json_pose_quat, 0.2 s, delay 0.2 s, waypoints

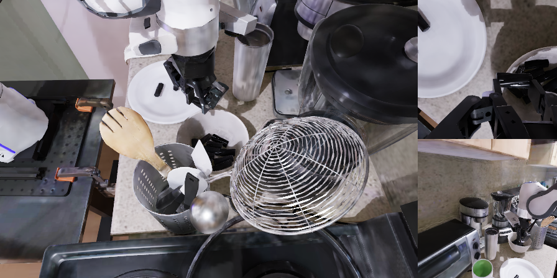R 479 -23 118, 3 1 -100, 79 -62 1, 37. Camera 498 -343 546, 0 48 -88, 100 -2 -1
{"arm": {"position": [0.479, -0.023, 0.118], "rotation": [0.002, 0.899, 0.437, 0.013], "gripper": 0.037}}

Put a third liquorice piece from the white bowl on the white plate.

{"arm": {"position": [0.443, 0.010, 0.102], "rotation": [0.003, 0.900, 0.437, 0.010], "gripper": 0.000}}
